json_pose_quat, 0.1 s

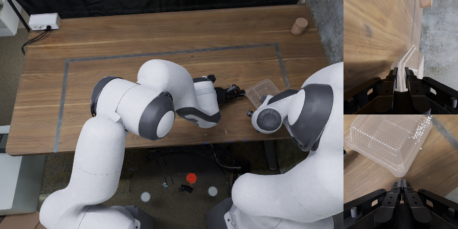R 363 -362 48, 36 -26 -90, -58 -81 0, 1. L 491 -297 51, 22 -90 -37, 9 -36 93, 13. Camera -40 21 1085, 40 -1 -91, -7 -100 -2
{"right": {"position": [0.363, -0.362, 0.048], "rotation": [0.072, 0.928, -0.297, 0.215], "gripper": 0.001}, "left": {"position": [0.491, -0.297, 0.051], "rotation": [0.555, 0.823, 0.100, 0.065], "gripper": 0.013}}

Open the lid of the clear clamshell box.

{"right": {"position": [0.371, -0.361, 0.035], "rotation": [0.069, 0.926, -0.303, 0.213], "gripper": 0.000}, "left": {"position": [0.493, -0.300, 0.045], "rotation": [0.555, 0.823, 0.100, 0.066]}}
